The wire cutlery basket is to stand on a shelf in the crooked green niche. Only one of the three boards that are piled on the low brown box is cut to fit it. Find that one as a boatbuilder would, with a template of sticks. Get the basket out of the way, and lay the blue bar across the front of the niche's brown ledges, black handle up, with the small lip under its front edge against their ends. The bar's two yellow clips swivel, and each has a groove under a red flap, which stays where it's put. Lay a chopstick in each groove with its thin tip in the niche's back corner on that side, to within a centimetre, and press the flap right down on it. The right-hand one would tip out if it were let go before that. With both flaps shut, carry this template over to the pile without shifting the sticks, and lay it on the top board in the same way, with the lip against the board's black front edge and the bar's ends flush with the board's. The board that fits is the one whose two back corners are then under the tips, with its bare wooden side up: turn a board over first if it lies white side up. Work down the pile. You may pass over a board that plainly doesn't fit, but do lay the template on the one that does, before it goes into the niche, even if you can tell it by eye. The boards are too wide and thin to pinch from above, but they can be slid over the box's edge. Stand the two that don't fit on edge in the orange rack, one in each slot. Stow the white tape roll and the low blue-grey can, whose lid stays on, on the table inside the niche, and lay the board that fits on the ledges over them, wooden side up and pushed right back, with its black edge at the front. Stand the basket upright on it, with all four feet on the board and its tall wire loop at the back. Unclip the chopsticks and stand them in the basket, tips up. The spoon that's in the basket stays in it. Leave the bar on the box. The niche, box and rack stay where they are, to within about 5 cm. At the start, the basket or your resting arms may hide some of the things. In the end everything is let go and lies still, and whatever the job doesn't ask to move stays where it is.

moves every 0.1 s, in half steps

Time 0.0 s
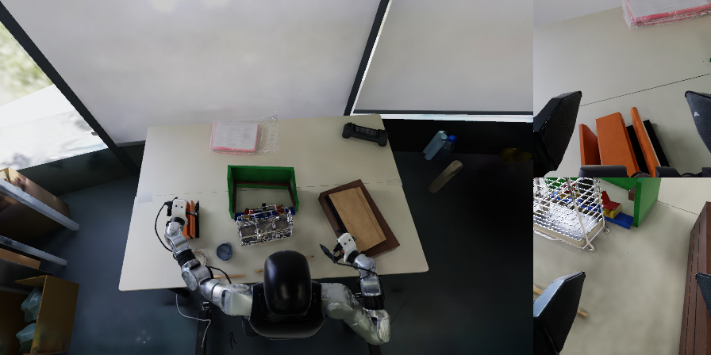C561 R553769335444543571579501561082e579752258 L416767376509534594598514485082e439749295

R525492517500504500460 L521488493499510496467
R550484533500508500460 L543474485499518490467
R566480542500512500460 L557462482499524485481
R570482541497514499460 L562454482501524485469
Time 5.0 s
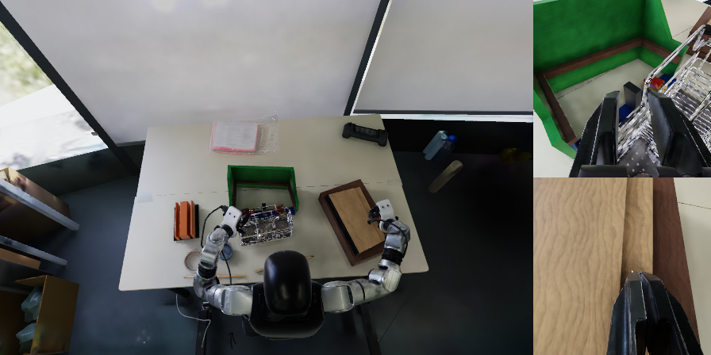C561 R598774363474564572594501533000e587741291 L479752357554537576582498442022e444758291

R499508503 L523518517494488506500
R484504497 L516512509496492506477
R471504491 L507506502497496503477
R459504487 L502502499499500503491e485490495
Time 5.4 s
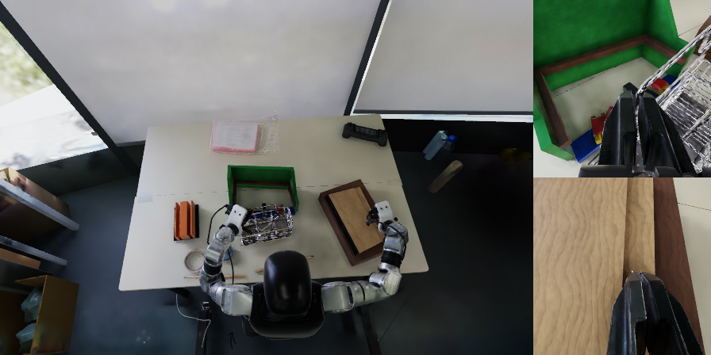C561 R597774362476564573595498532000e587742289 L481754358550540577584499446004e447759294

R453504487 Le480486492
R452504490498498507500
R458504490498498507500 L506502498
R465504491 L503502497
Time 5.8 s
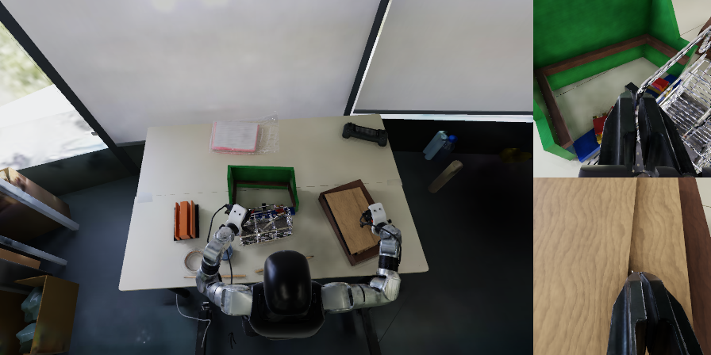C561 R591774360476564573595499532000e587744285 L481754358549540577584499446004e445758294

R476506494 L503502497
R479506495 L503502497
R479506495 L503502497e485490493
R476506492 Le485488493
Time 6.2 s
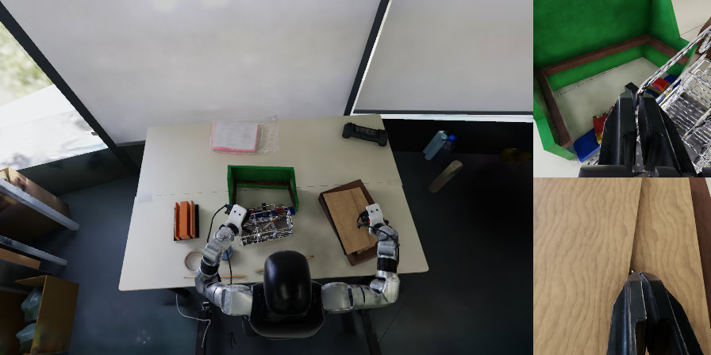C561 R588774359476564573595499533000e587744284 L481754358549540577584499446004e444757293

R476506492 L504502499
R478506493 L504504499
R483506495
R488506496
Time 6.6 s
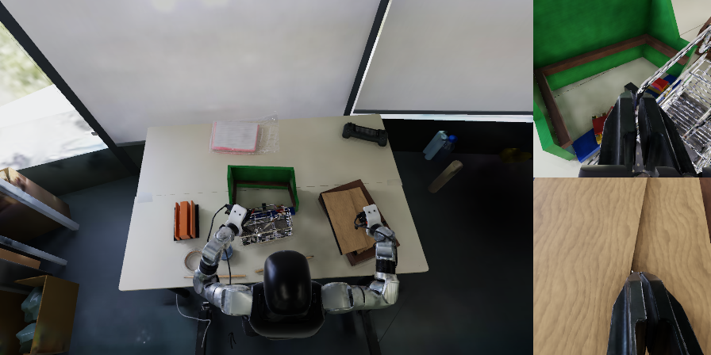C561 R586774359476564573595499533000e587745283 L481754358550540577584499446004e443757293

R492506496
R492506496
R492506496
R494506496
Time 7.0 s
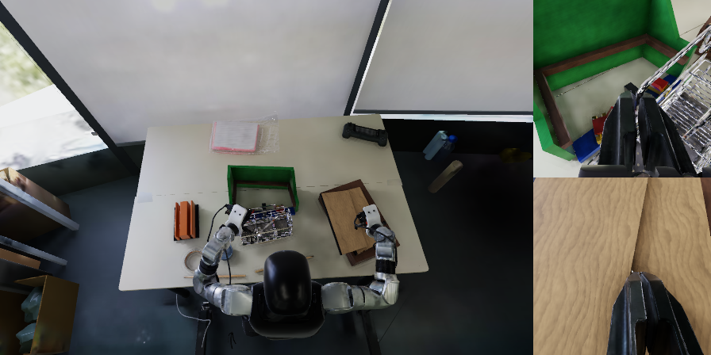C561 R586774359475563573594499533000e587745283 L481754358550540577584499446004e443756293

R495506498
R495506498
R495506498
R495506498
R495506498
R495506498
R495506498
R506476498497516503500 L500482500
R516448496496530506500 L500462500
R515450499499524503500 L497450499
R510466503502512499500 L498444501504498494496e492472526
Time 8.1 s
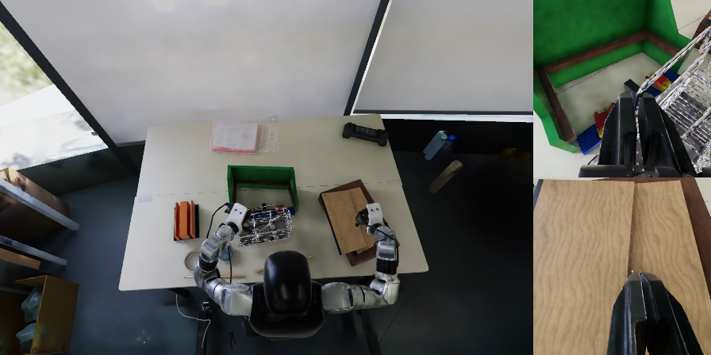C561 R587770358481565574598504521000e587745284 L481751357548545575584501446004e444754298

R505486502 L501442504507498491496e487470517
R504488505 L505448502507500491496
R504488505 L512450504509502488496
R504488505 L506458504507500491496
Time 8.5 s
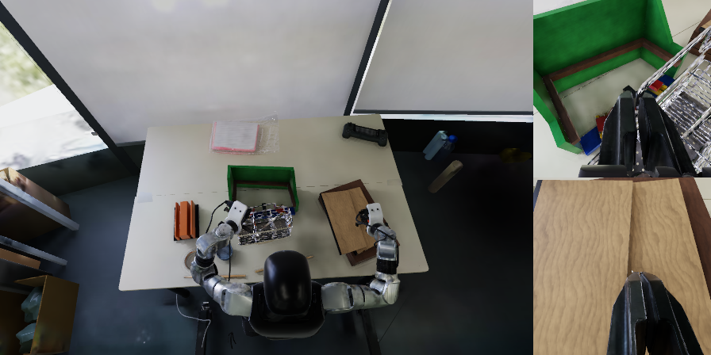C561 R587769357481565573598505520000e587744284 L481746357548545575584501445004e442749300

R504488505505500496500 L502460506507498491496e479472495
R506488506505500496500 L502460506507498489496e473466489
R506490504 L505458507506498487496
R506492504 L513458506507502485496
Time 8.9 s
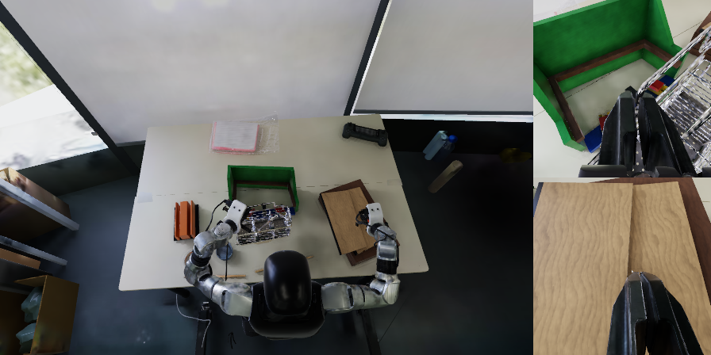C561 R587769358481565574598505521000e587744284 L481743356548546575584502445004e438745299

R508492504 L507464508509500488496
R506492504 L503468509509498488496e492488496
R506492504 L503472509507496489496e492490496
R506492504 L503472509507498489496
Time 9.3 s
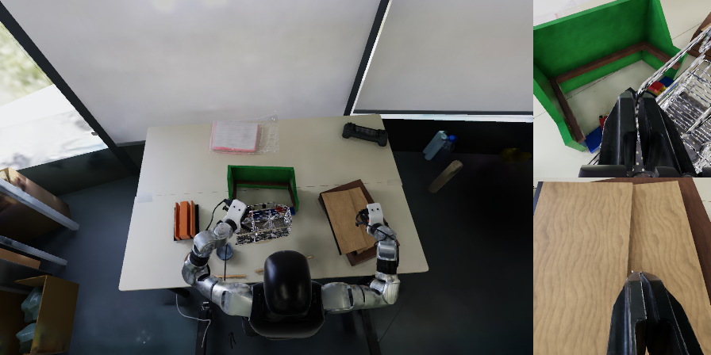C561 R587769358481565574598505521000e587744284 L481743356548546575584502445004e437743298

R506492504 L507474508506500487496
R506492504 L501472510509498488496
R506492504 L500470513509496490496
R506492504 L500470513509496490496
